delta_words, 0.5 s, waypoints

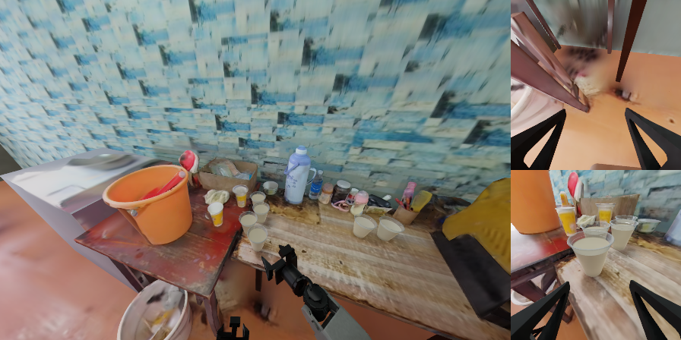R 71 592 354, -51 22 83, 85 0 52, 88. L -102 958 228, -10 61 79, 99 14 2, 90. Base. Camera 657, 0 48 88, 100 0 0

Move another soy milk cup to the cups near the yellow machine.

R left 23 away 1 tipaway 0 open 2 B500500500
